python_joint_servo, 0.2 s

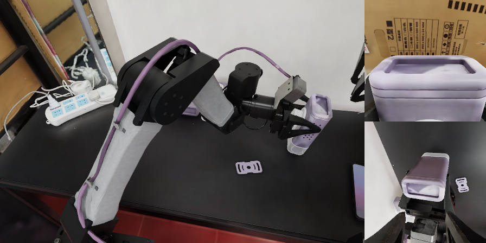R joints -11 86 88 -80 -14 91, 298 -245 248, 24 19 -95, -96 20 -20, 38. L joints -38 135 72 58 61 2, 326 -209 131, -16 -99 -5, -99 16 3, 72. Camera -81 0 562, 64 17 -75, 16 -98 -8
right.servo_j([-0.187, 1.505, 1.530, -1.390, -0.238, 1.589])
right.gripper.move(0.038)
left.servo_j([-0.656, 2.360, 1.256, 1.014, 1.068, 0.042])
left.gripper.move(0.072)

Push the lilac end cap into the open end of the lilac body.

right.servo_j([-0.231, 1.388, 1.476, -1.350, -0.279, 1.528])
right.gripper.move(0.079)
left.servo_j([-0.622, 2.125, 1.232, 0.396, 0.997, 0.373])
left.gripper.move(0.031)
